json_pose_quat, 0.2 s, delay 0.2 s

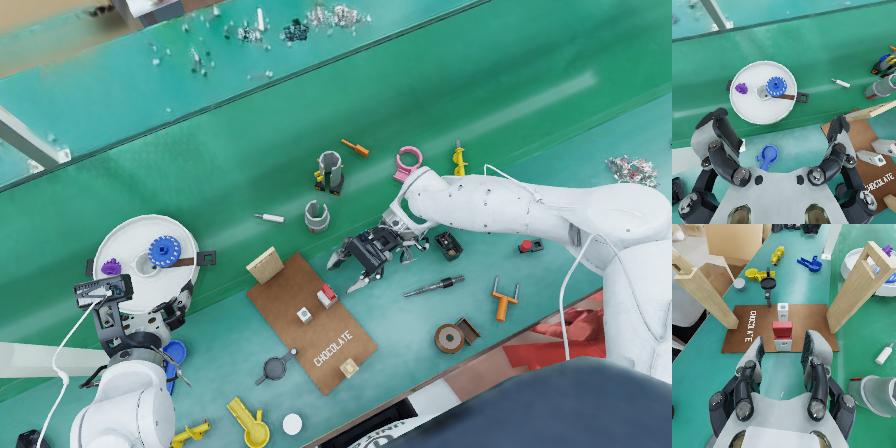R 355 -72 106, -23 91 -35, 97 25 0, 53. L 458 242 212, 81 -13 -57, -17 -99 -2, 120. Camera 216 4 910, 29 -14 -95, -44 -90 0
{"right": {"position": [0.355, -0.072, 0.106], "rotation": [0.451, -0.505, -0.648, -0.350], "gripper": 0.053}, "left": {"position": [0.458, 0.242, 0.212], "rotation": [0.030, 0.883, -0.081, 0.461], "gripper": 0.120}}

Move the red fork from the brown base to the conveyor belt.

{"right": {"position": [0.349, -0.060, 0.095], "rotation": [0.452, -0.509, -0.647, -0.343], "gripper": 0.052}}
